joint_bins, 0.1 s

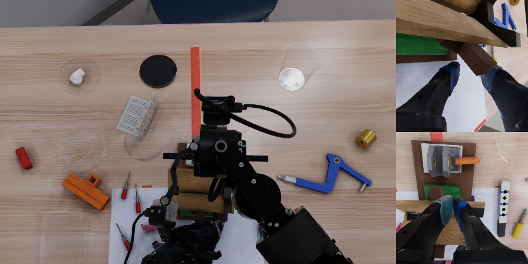R joints 30 1 -40 73 13 -40 -85, 320 -32 108, 20 -1 -98, -6 -100 0, 0. L joints 11 -16 37 78 -56 -7 10, 213 -30 55, 54 -67 -51, -17 -67 72, 23. Camera 125 2 814, 33 -1 -94, -3 -100 0

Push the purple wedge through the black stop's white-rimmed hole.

128 128 128 127 128 128 128 0 128 128 128 128 128 128 128 61
